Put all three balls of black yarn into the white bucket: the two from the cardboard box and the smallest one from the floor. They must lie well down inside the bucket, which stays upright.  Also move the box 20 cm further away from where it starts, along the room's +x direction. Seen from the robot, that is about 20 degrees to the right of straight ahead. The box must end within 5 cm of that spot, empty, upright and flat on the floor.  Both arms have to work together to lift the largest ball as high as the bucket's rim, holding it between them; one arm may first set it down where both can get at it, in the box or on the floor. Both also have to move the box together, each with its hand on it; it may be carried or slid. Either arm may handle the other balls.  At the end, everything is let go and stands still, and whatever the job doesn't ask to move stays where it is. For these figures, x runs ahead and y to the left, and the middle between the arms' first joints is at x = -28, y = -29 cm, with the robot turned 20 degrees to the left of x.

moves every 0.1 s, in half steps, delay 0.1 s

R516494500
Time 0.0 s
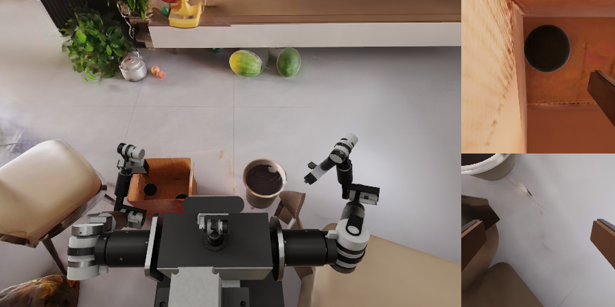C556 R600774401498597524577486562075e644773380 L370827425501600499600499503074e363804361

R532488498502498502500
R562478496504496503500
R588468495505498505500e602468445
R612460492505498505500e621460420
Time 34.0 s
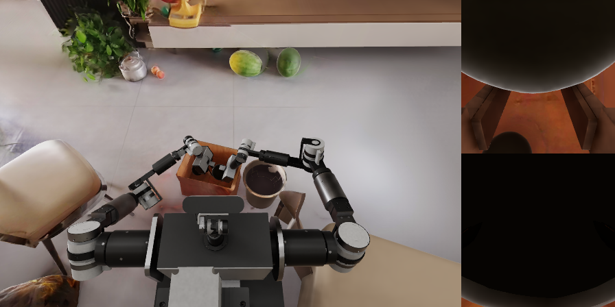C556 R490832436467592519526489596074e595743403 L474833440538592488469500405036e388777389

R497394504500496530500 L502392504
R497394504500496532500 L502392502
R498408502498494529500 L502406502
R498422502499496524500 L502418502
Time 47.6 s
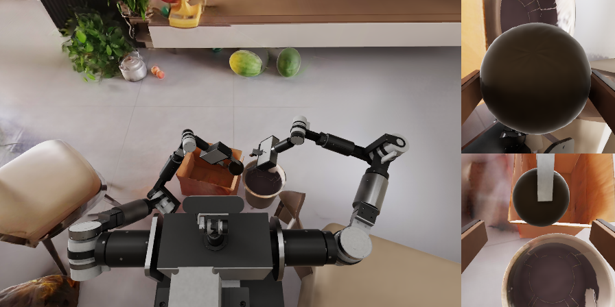C556 R523762413443581512520499598073e648712392 L508780418573566485565425487069e411783379

L504500498e477498511
hold
hold
hold
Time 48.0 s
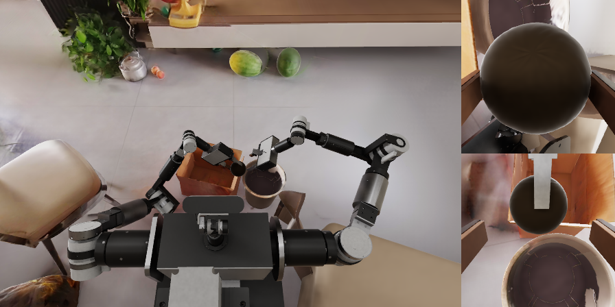C556 R523762413443581512520499598073e648712392 L508780417574566484565425487069e410783380

R494508501
R490518503
R482532504498502502500
R474544505
R468552506
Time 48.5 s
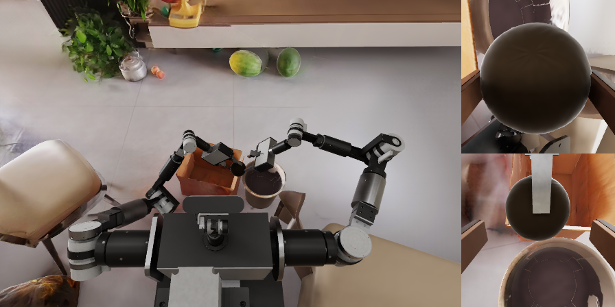C556 R519768414442581513521499598073e645716394 L508780417574566484565425487069e410783380

R465554506
R470546504
R476536503
R484524502
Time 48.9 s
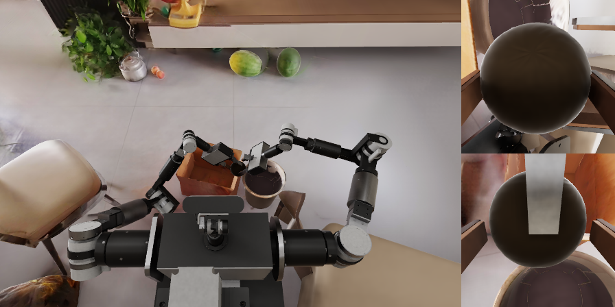C556 R513777416442581513521500598073e640721396 L508780417574566484565425487069e410783380

R490516501
R496508500498500500477
R500502498498500500476
R500500500500500500481
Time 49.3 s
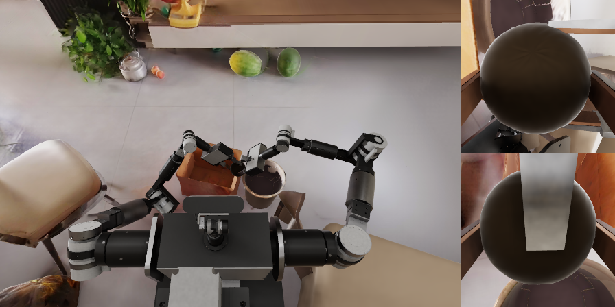C556 R511780416442581512521500598069e638723397 L508780417573566484565425487069e409783380

R500500500500500500482
R500500500500500500482
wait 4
L500500500500500500514
L500500500500500500505
hold
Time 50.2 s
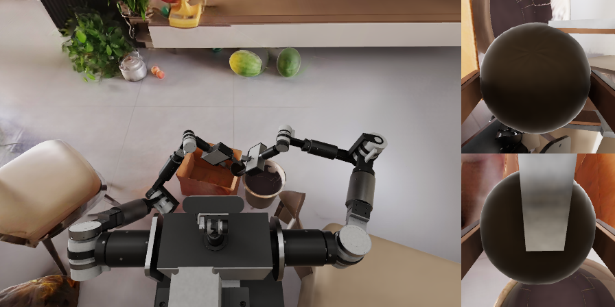C556 R511780416442581512521500598069e638723397 L508780417573566484565425487071e409783380

hold
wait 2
L490492501
L480482504
R512504501497500494490 L465466508e446478535
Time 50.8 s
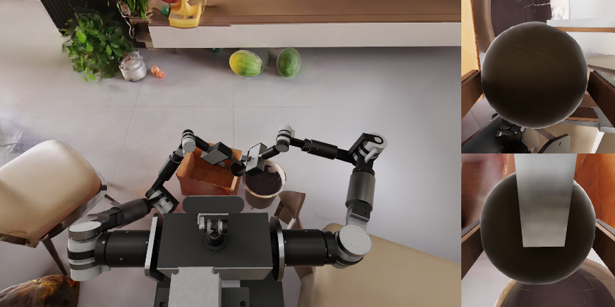C556 R511780416442581512521500598069e638722397 L507778417574566484565425487074e408782381

R524508501496500486490 L451456512e427470545
R547512506492500471490 L441456515
R568518510489498459490 L445452513
R586522513485496445490 L461466511e449472527
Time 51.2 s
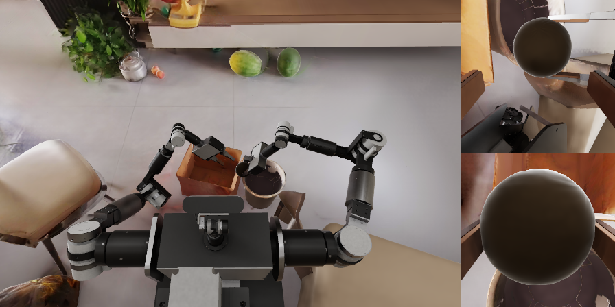C556 R520783417457590507521502598069e634718399 L496769420574566484565425487074e398777388

R604526513482498434490 L475478507e449474525
R588520511485498441489 L484492504
R573520507488498449491 L496498502
R551514506491498463491
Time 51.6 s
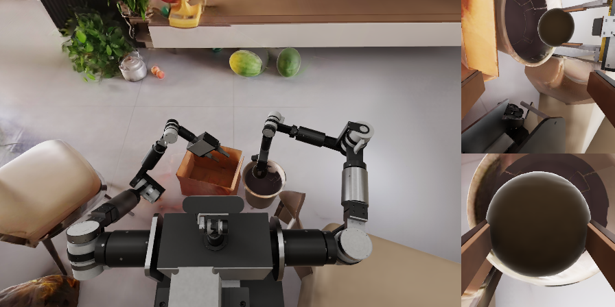C556 R543789419507600493521505598059e620708402 L492765421574566484564425487074e390772392

R532508502493498477491 Le473488509
R514504500497500490490 Le473488509
L496504502
hold
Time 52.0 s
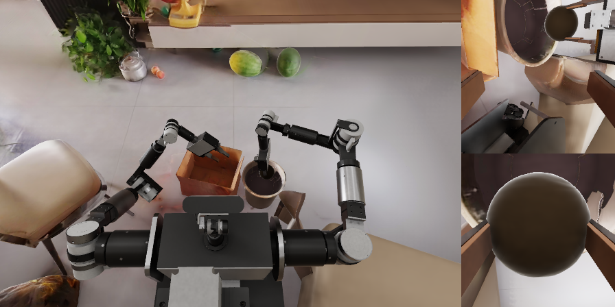C556 R547790419517598490520506598059e614707403 L492765421574566484564425487074e388771393

hold
R504516500
R506532499
R513564494
R517590492
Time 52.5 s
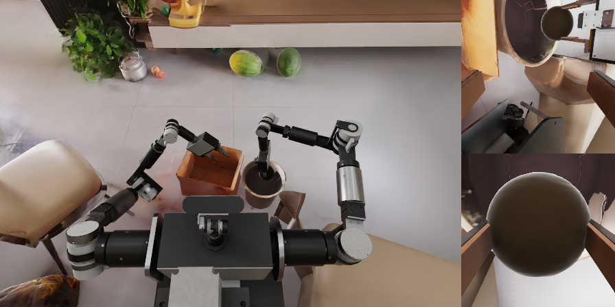C556 R548795419517598491520506598059e615711403 L492765421574566484565425487074e388771393

R521612489
R525628489
R525626487
R523620487
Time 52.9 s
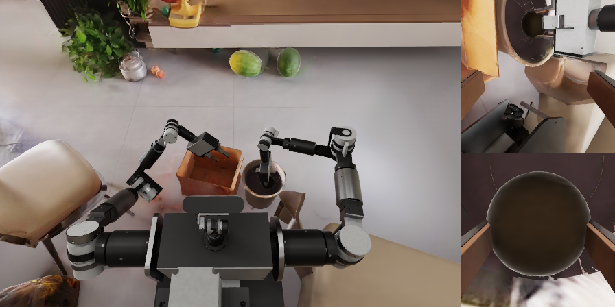C556 R552820418516598491520506598059e618724403 L492765421574566484565425487074e388771393

R519606490
R517592490
R513570490
R509550493e494522499
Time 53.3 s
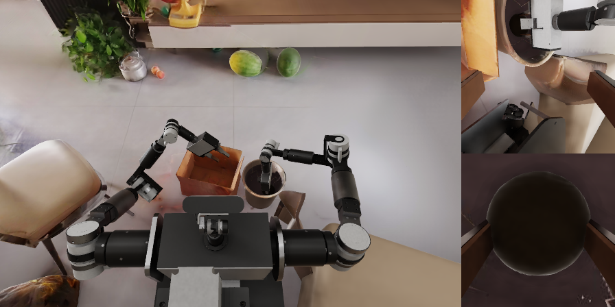C556 R556842416517598491521506598058e619736402 L492765421574566484565425487074e388771393

R505534495e494512499
R506520497
R502510498500500498516
R500504498500500498516
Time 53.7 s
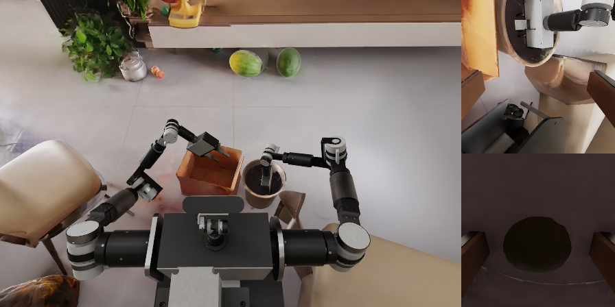C556 R557849415517598490521506598066e618739402 L492765421574566484565425487074e388771393

R500500500500500500507
hold
hold
hold
